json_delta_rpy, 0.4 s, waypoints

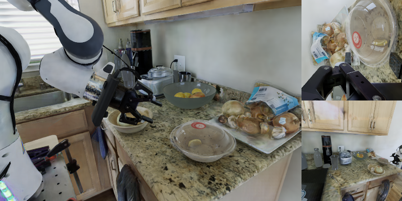R 406 -66 170, 76 -43 -48, -42 24 -88, 60. Camera 122 -482 412, 51 78 -37, 83 -56 -5

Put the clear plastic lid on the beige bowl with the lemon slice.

{"arm": {"position": {"x": 3.0, "y": -2.0, "z": 4.1}, "rotation": {"roll": -0.2, "pitch": -0.3, "yaw": -0.3}}}
